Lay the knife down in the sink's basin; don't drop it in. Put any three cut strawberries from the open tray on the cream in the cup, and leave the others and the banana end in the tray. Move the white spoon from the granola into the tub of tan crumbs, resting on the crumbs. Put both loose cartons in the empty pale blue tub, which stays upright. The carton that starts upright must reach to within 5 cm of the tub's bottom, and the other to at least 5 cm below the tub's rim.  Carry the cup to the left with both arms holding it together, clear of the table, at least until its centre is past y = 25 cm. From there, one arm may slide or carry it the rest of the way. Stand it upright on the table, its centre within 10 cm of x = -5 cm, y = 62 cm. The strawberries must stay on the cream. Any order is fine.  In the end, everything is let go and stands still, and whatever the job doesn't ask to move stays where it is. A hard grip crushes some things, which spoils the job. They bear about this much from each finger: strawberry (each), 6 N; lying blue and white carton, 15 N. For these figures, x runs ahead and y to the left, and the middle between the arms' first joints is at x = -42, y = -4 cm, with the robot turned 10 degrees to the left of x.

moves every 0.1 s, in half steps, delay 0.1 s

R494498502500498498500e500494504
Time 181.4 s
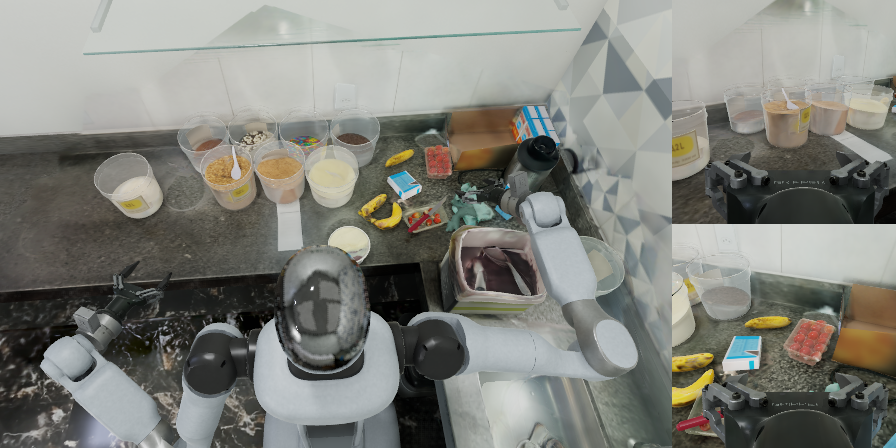C560 R606762439467561572591501541103e639713295 L378754367534525591594501465102e415773245

R481492511503490490500e503478518
R459486520505478480500e504456536
R437484525507466472500e501436554
R421484526508456462500e496420568
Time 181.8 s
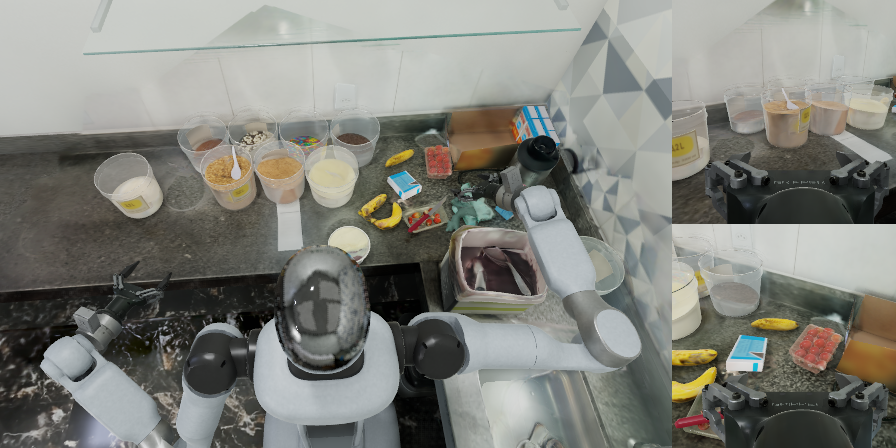C560 R598759442465563569584488554103e639705302 L378754367534525591594501465102e415773245

R409494519506448456500e488402579
R404500507503440450500e475390587
R404514495499432446500e461386592
R413528481495430442500e445384595
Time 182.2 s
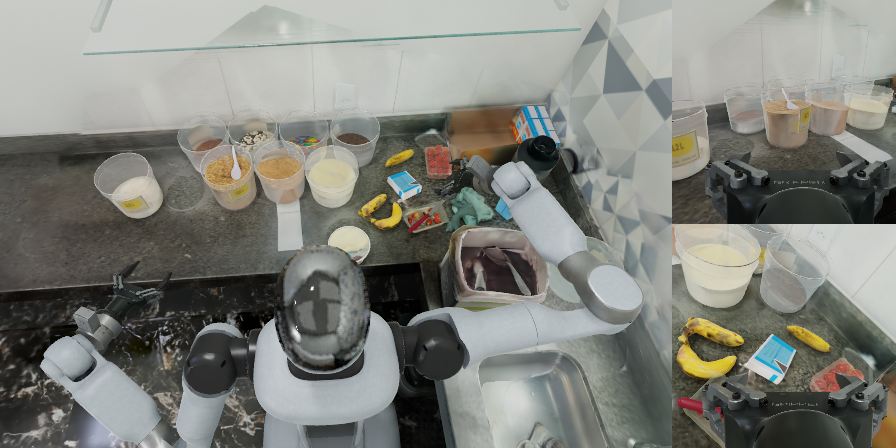C560 R579760443461574555543462582103e634685318 L378754367534525591594501465102e415773245

R432538468491428438500e431386592
R454544456487428437500e418394584
R479542453485432437500e408402577
R503538452481438439500e403412567
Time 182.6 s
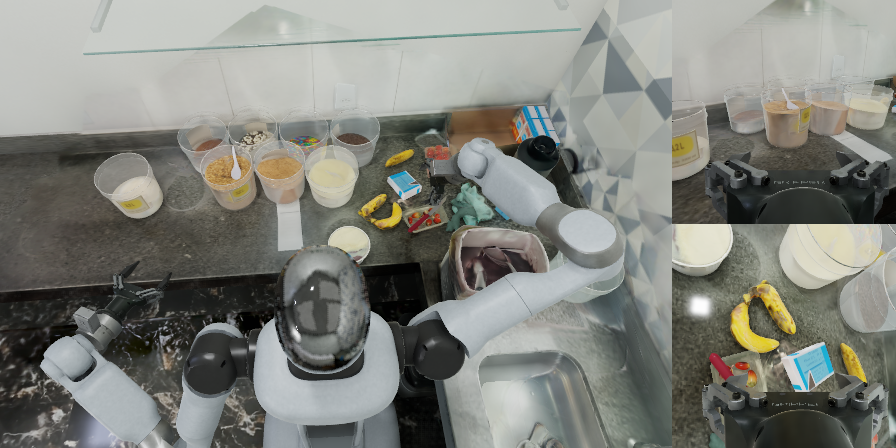C560 R569768435477592531478465591103e619664335 L378754367534525591594501465102e415773245

R522524457481446443500e405426555
R532512466483454449500e412440545
R535504474486462457500e424454534
R531496484488472467500e441468523
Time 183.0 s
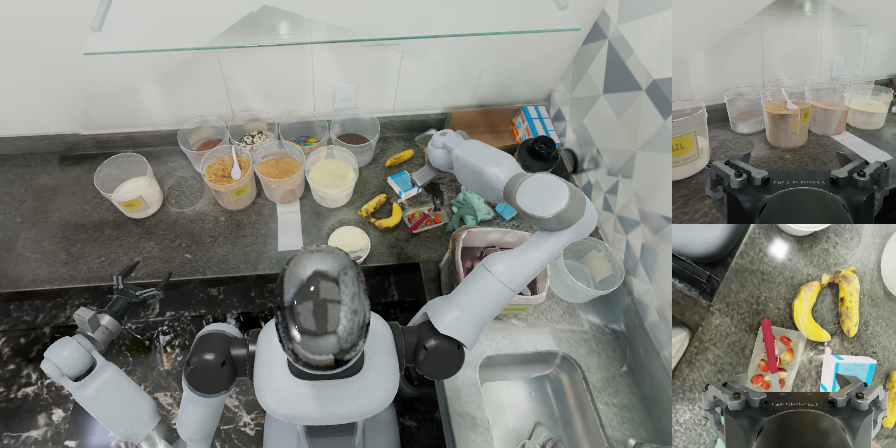C560 R575771427505599515439491579103e602651345 L378754367534525591594501465102e415773245

R520496493493486480500e465482514
R508498500498496492500e484494507
R504500500
hold
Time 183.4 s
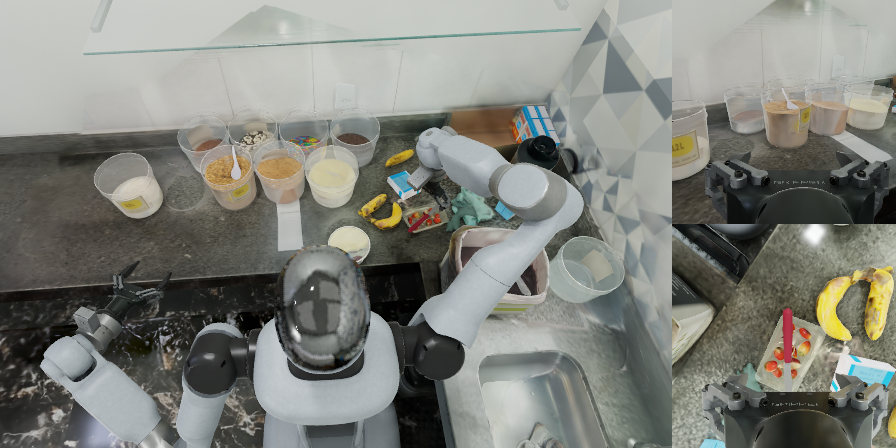C560 R578770426513598512434499575103e596648347 L378754367534525591594501465102e415773245

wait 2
R504516502500500500492
R506530504500500500492
R508544504500500500484
R508550508500500500484
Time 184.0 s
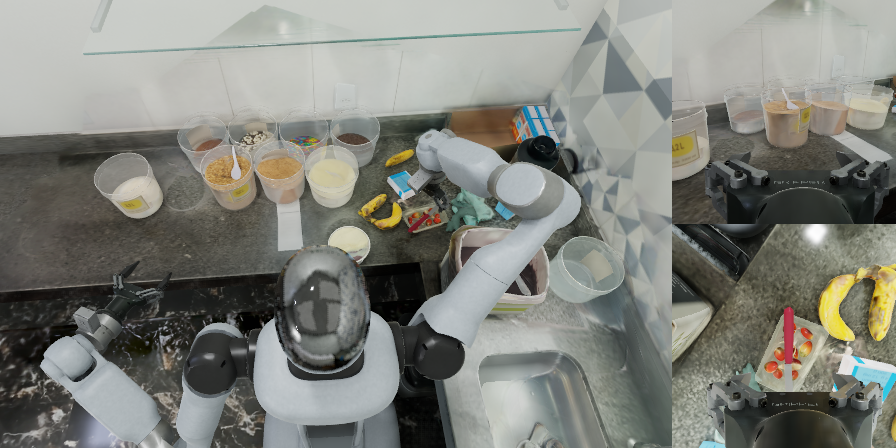C560 R579775427513598513433500574092e596650350 L378754367534525591594501465102e415773245

R508554506500500500484
R508554508500500500484
R508554508500500500484
R510554507500500500484
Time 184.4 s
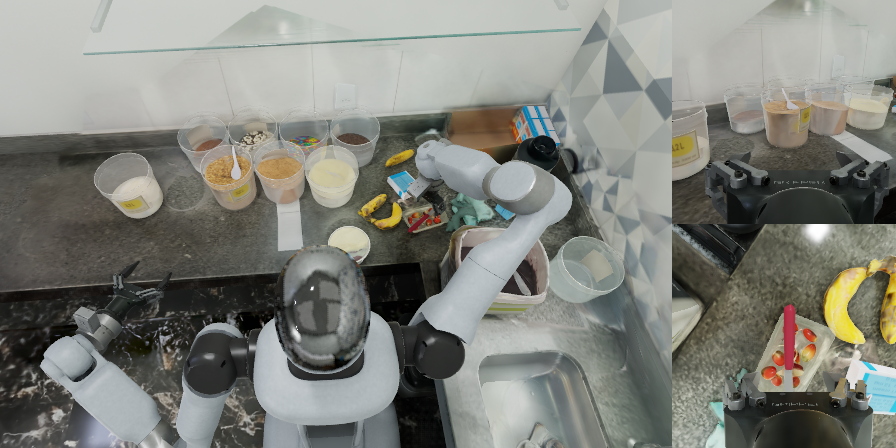C560 R580786428513598513433500574070e596655355 L378754367534525591594501465102e415773245

R510556507500500500484
R508558508500500500484
R506546506500500500484
R506534504500500500484
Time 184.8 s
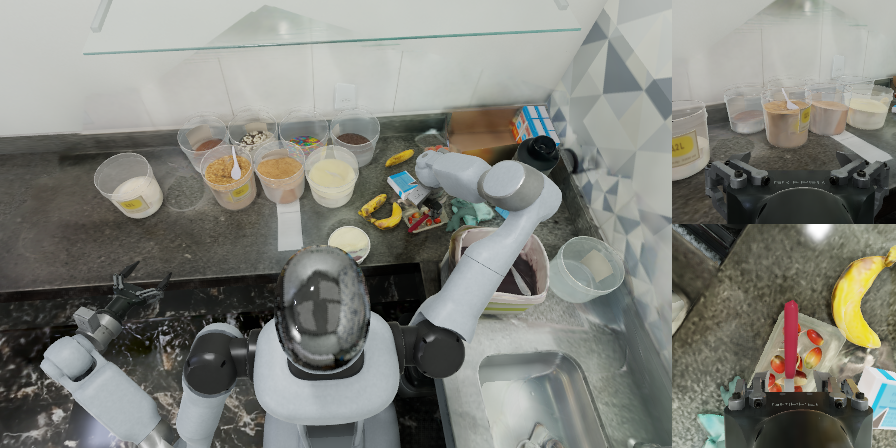C560 R582797429513598512433500574048e596660359 L378754367534525591594501465102e415773245

R502516504500500500484
R500506502500502500484
R500500504500500500484
R500500502500500500484
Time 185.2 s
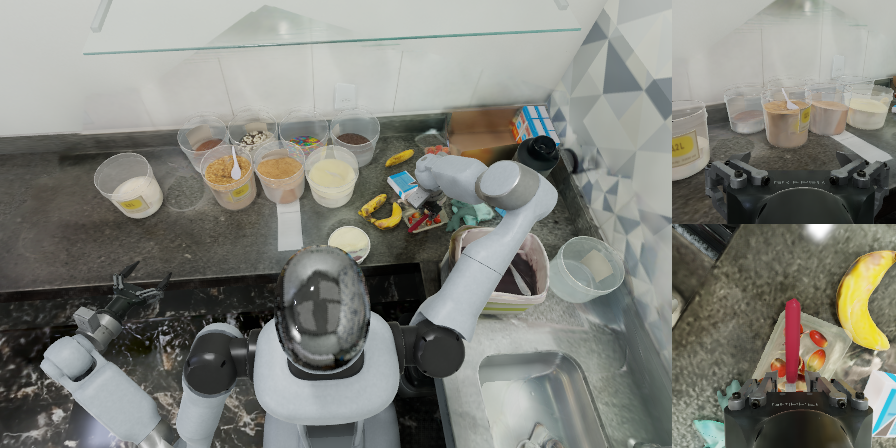C560 R583799430513598512433500574029e595662361 L378754367534525591594501465102e415773245

R498498500500500500484
R498498500500500500487
R498500500500500500489
R498500500500500500491
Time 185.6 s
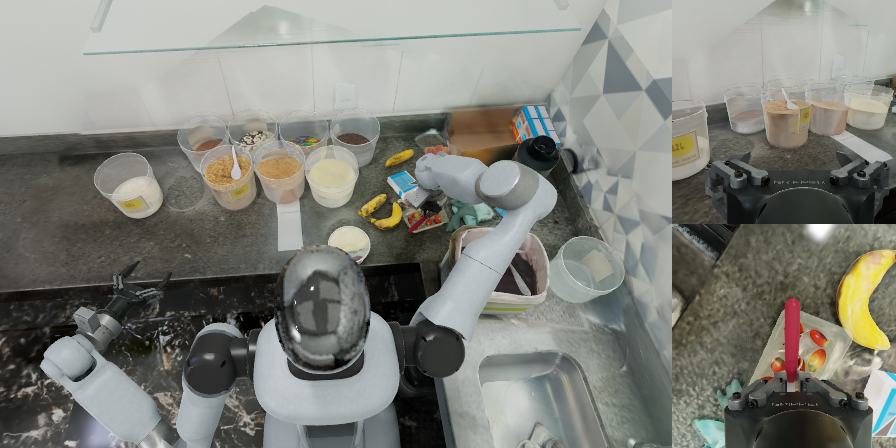C560 R583799430514598512433500574013e595662361 L378754367534525591594501465102e415773245

R498500500500500500495
R500500500500500500495
R500500500500500500495
hold
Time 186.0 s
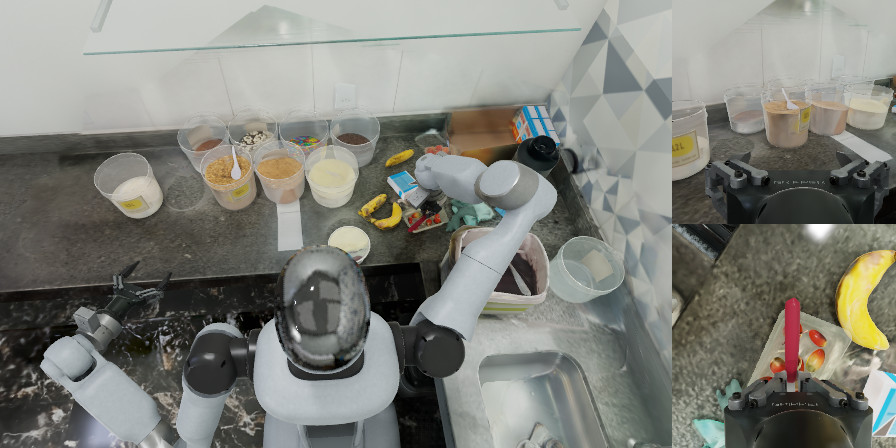C560 R583799430514598512433500574013e595662360 L378754367534525591594501465102e415773245

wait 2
R500482500
R500464500
R500432502
R500412502
R502396502502502502490
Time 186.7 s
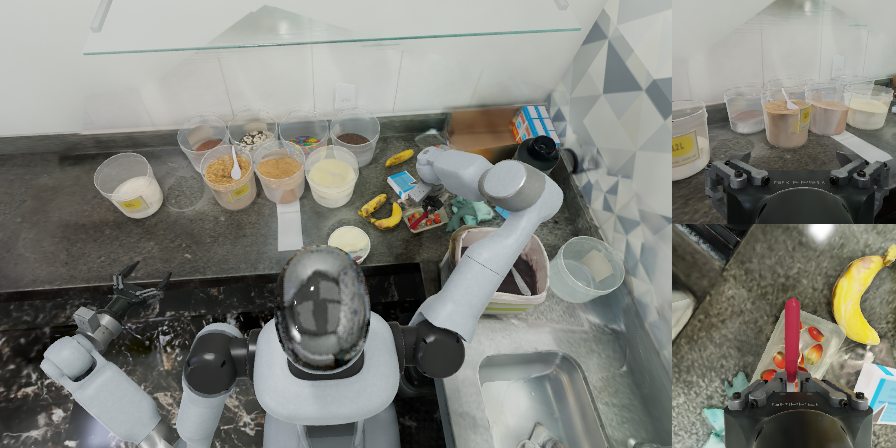C560 R583790429514598511433501574013e596657357 L378754367534525591594501465102e415773245

R502392496502506502490
R507388482502514500490
R512386469502522500490
R523390447502534500490
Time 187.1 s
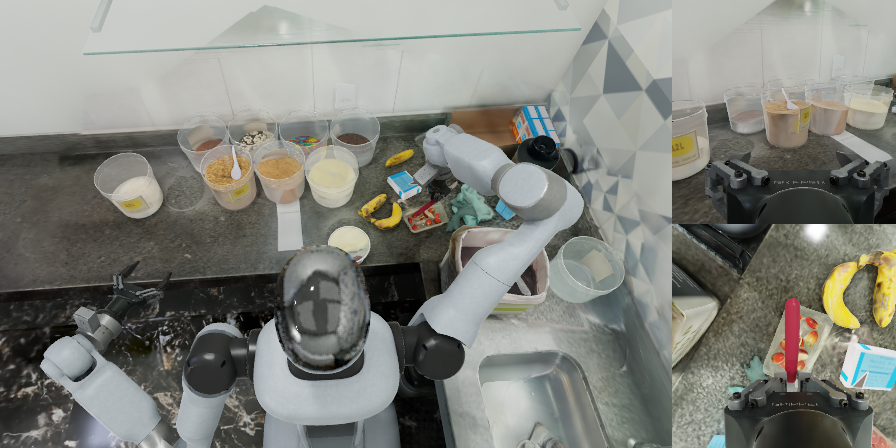C560 R584765425515598510441501581013e598647343 L378754367534525591594501465102e415773245

R530394430502544500490
R541410412502546500490
R549422401502546500490
R560452389500540500490
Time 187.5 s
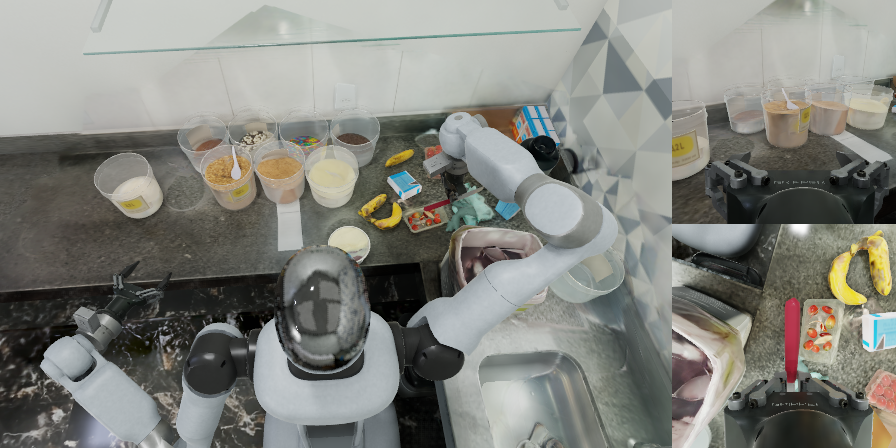C560 R590748410517598506467500594013e601639327 L378754367534525591594501465102e415773245

R568470386502532500490e518480381
R572490380500528502490e511486377
R576496380500526500490
R576502380500524500490
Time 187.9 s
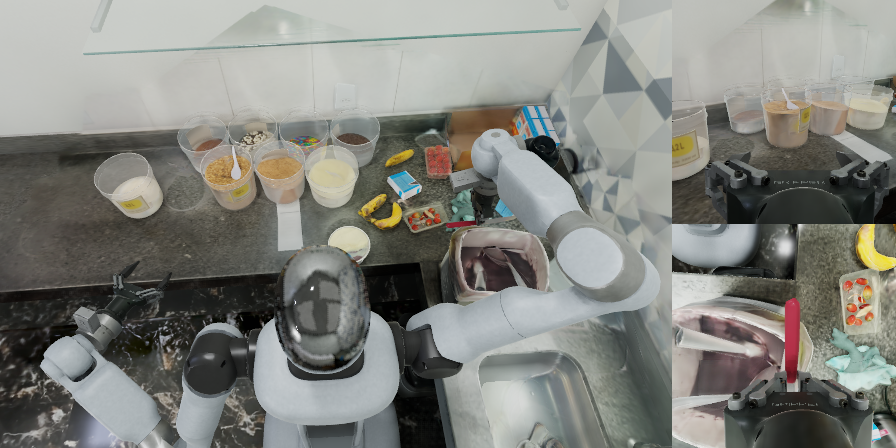C560 R606742383519598501492500600013e605636300 L378754367534525591594501465102e415773245

R574502380500522500490
R574502380500524502490e466494386
R574502380500524502490e446486397
R578500380500526498490
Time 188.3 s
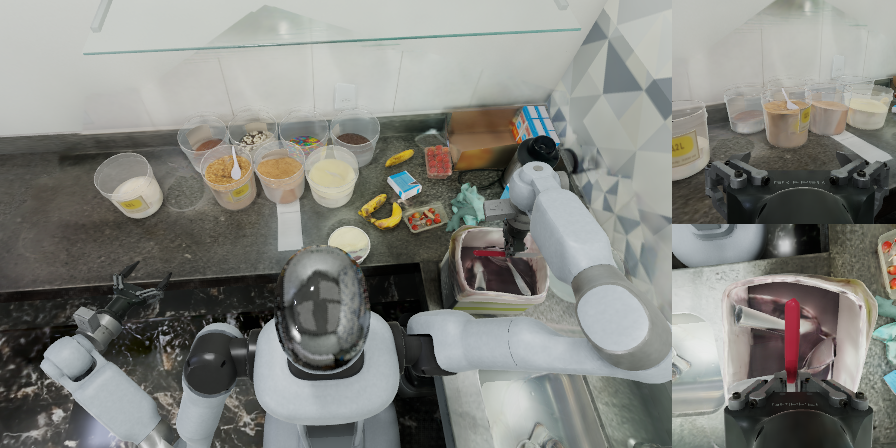C560 R620742361518598499507500600013e603637280 L378754367534525591594501465102e415773245

R574504382502524500490
R566512382502526500490
R562518381502528500490e441494441
R552528383500528502490e440488457
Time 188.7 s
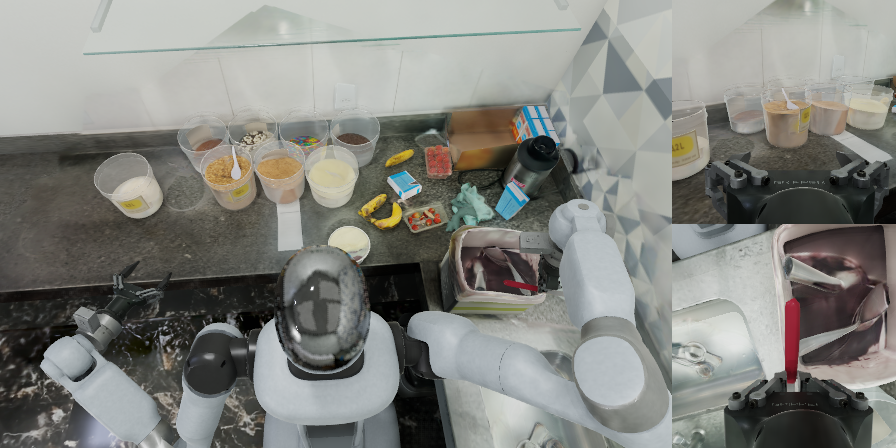C560 R635744334518598496526499596013e593638261 L378754367534525591594501465102e415773245

R548534379498532500490
R536546386500530500490
R530550388500530500490
R522556391500532502490
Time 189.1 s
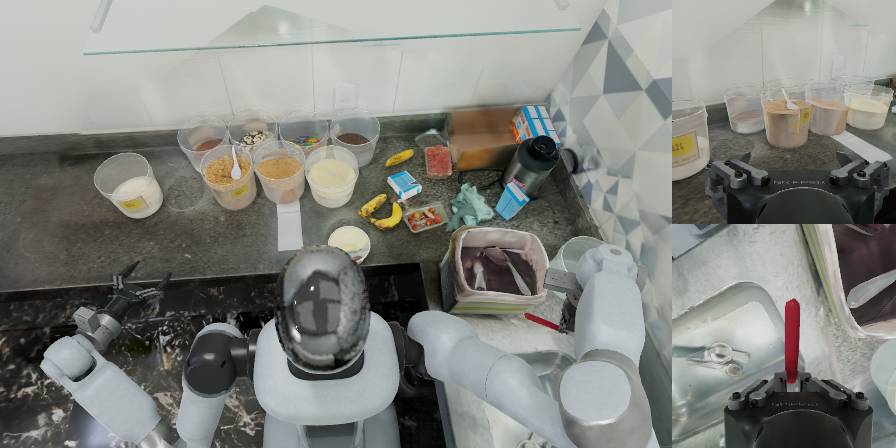C560 R644752310517598491547500589013e585638253 L378754367534525591594501465102e415773245

R518560395500532502490
R515558405500528502490
R514552415500526500490
R511534439502518500490
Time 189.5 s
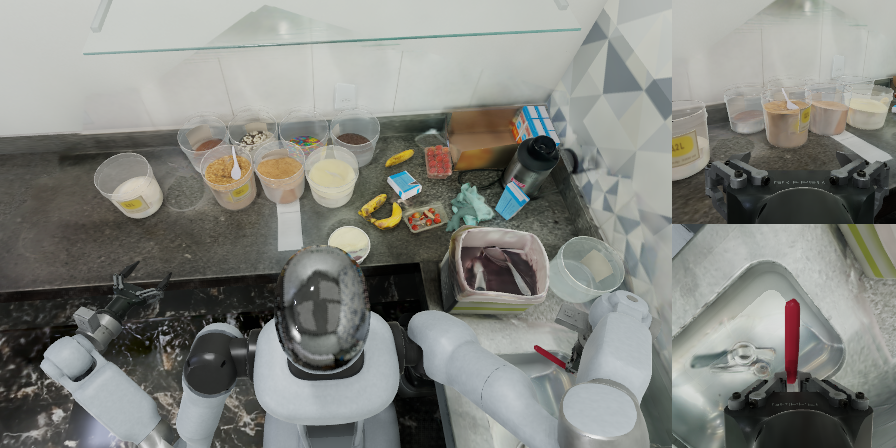C560 R647763293514598488562500579013e583641248 L378754367534525591594501465102e415773245

R506522460502512500490
R505510482e500498502
R504504494e502496506
hold
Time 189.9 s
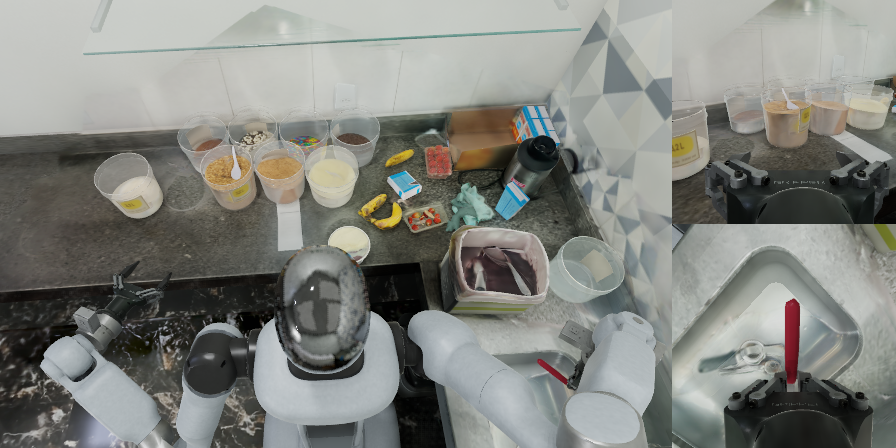C560 R648767286514598488568499574013e582642246 L378754367534525591594501465102e415773245

hold
hold
R502514494
R501530486
R499560474500504502490
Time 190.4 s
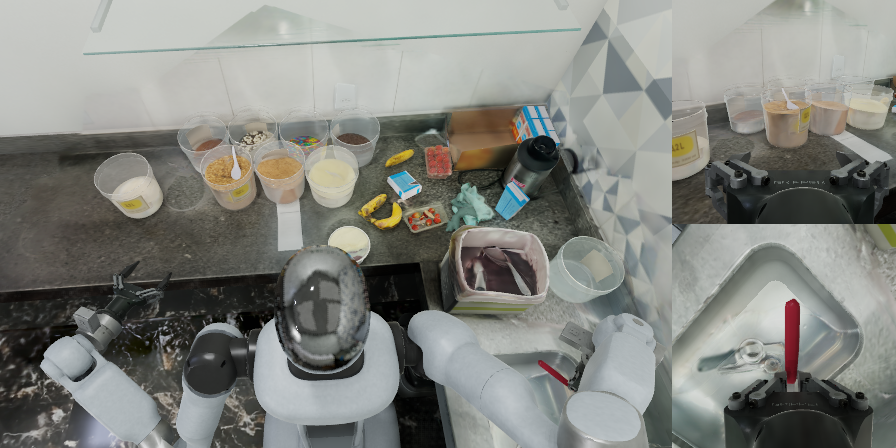C560 R648769285514598488568499574013e584643246 L378754367534525591594501465102e415773245

R498582466500506502490
R496602458498508502490
R498612454500508502490
R496618458500506502490
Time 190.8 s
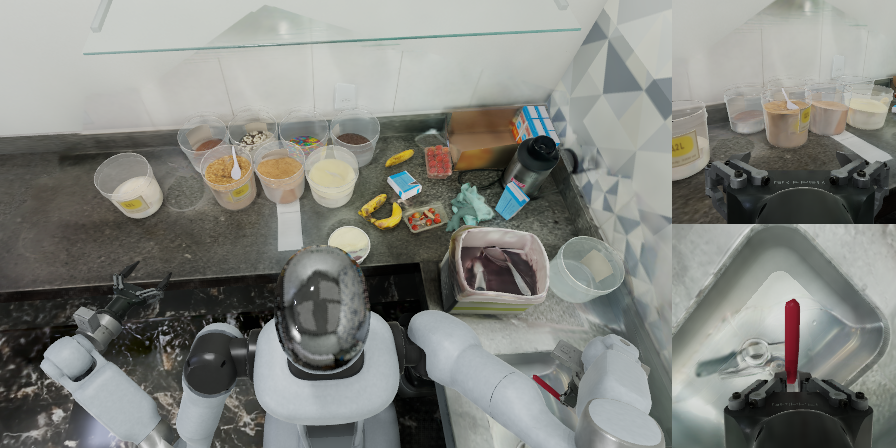C560 R649786278514598487571499571013e591648245 L378754367534525591594501465102e415773245

R496618458500506502490e569548508
R494618468500506502490e573554516
R496616466
R495618478
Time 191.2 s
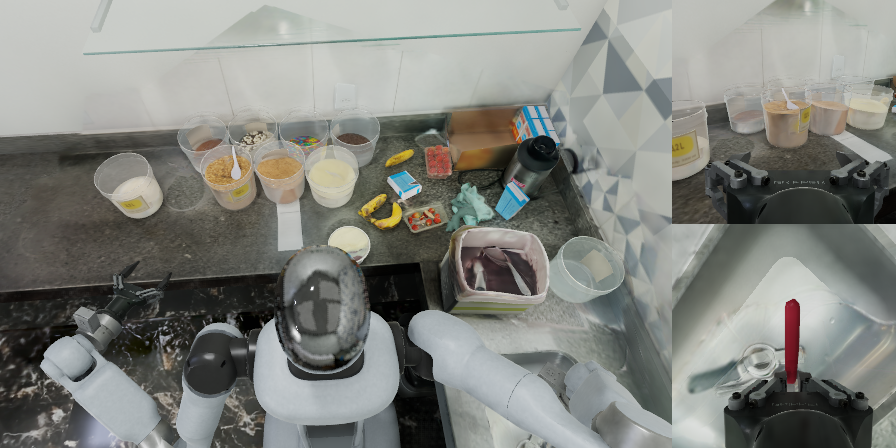C560 R649812270513598487573499568013e606661247 L378754367534525591594501465102e415773245

R495618482
R497612486
R497606488
R500582492e548560530
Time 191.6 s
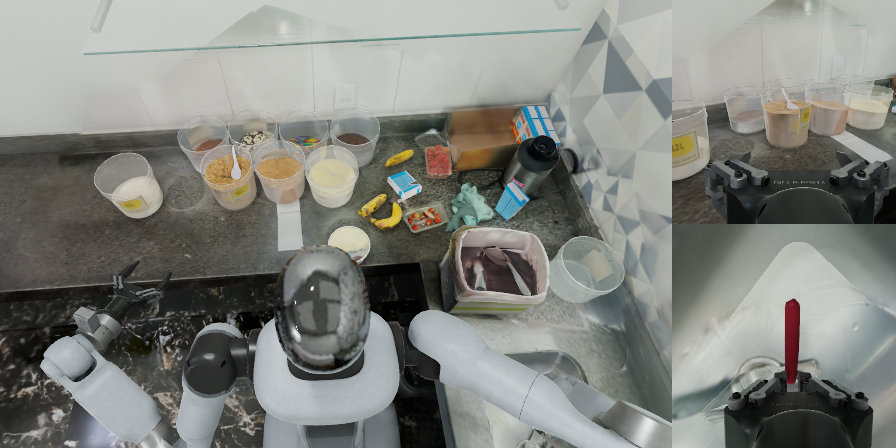C560 R648835267513598487574499568013e618675250 L378754367534525591594501465102e415773245

R500562496e536544528
R502542496
R500532498
R502518500500500500524
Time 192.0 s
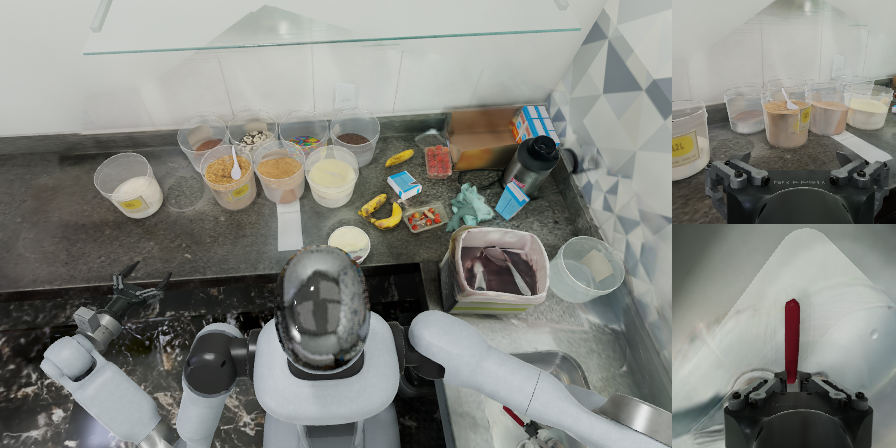C560 R648844266513598487574500568013e624683254 L378754367534525591594501465102e415773245

R502506500500500500524
R502500502500500500519
R500500502500500500506
hold
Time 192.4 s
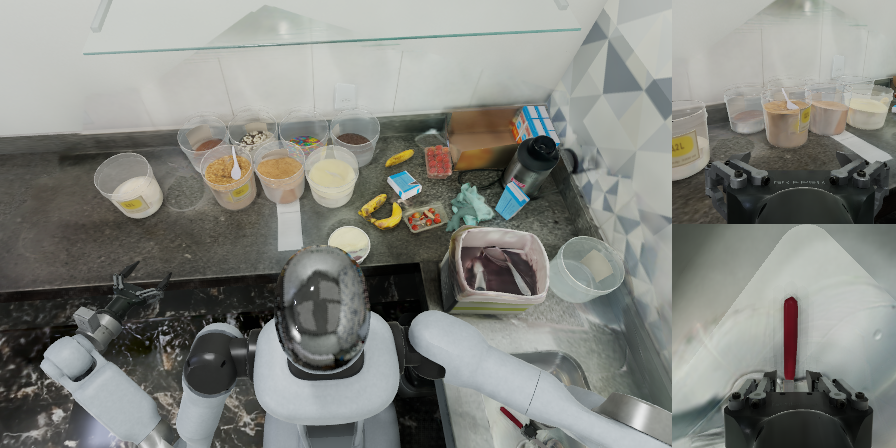C560 R648846266513598487574500568035e624684254 L378754367534525591594501465102e415773245

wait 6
R498482502
R500464504
R502428506
R501400510
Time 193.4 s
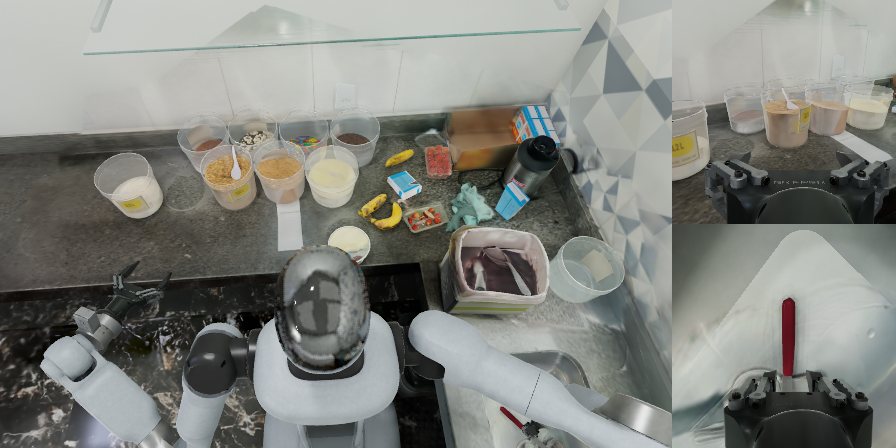C560 R648840267512598486574500567036e622680253 L378754367534525591594501465102e415773245

R503378516
R505368520500496498500
R514364533499488490500e428398504
R516364543499482486500e427400514
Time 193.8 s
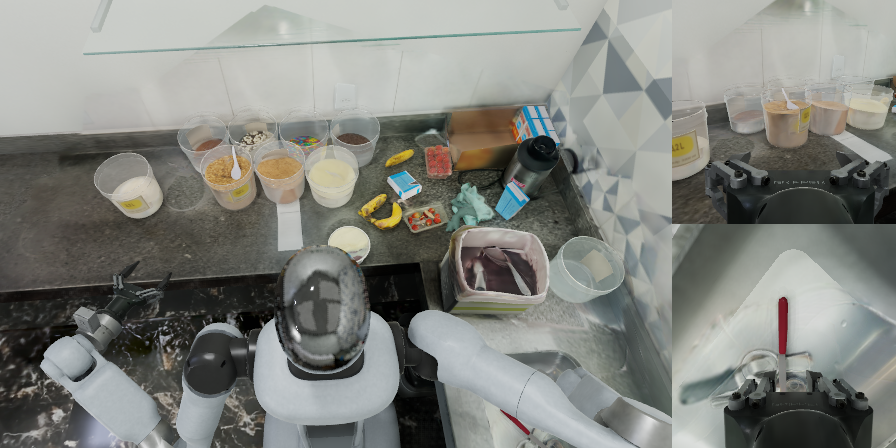C560 R650812271516598487572498570036e608660250 L378754367534525591594501465102e415773245

R519366561497472482500
R530366573497464474500
R531372586497456472500
R531376590496454470500
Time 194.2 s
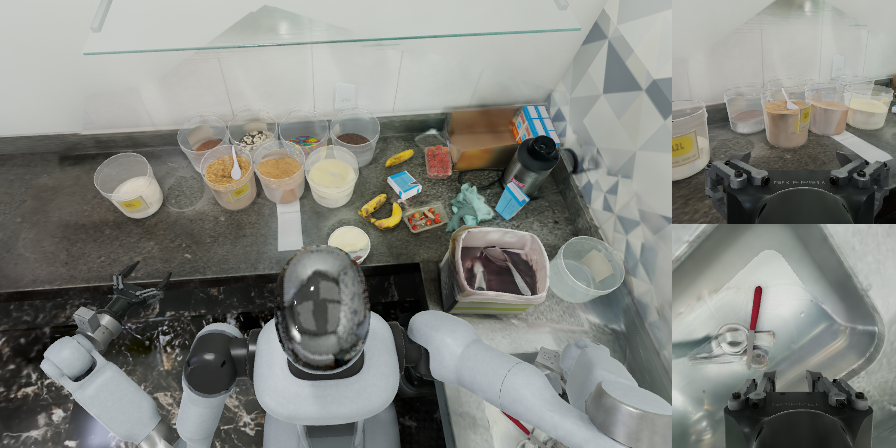C560 R656788283532594490555491583036e595645252 L378754367534525591594501465102e415773245

R531388602496450470500
R532400612496444470500e451458525
R533416622499440472500e469470528
R533428622497440472500
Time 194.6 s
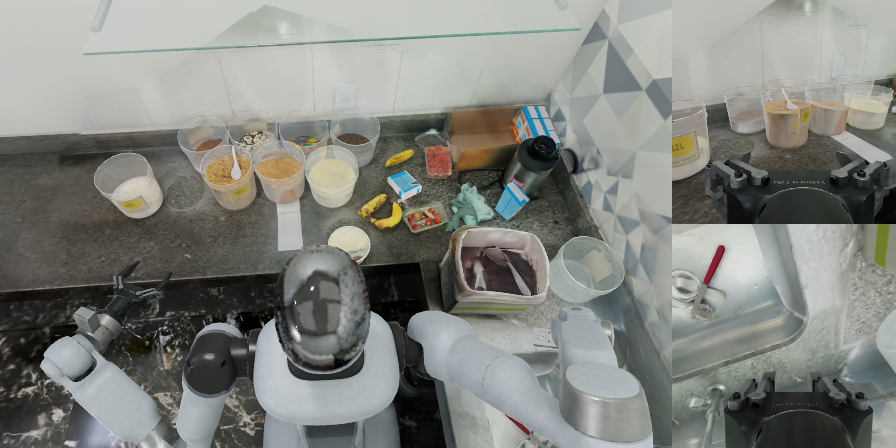C560 R665764309555583507511484598036e584636256 L378754367534525591594501465102e415773245

R531442627497438472500
R529452633497436474500
R533464636499438480500
R541470638499438484500
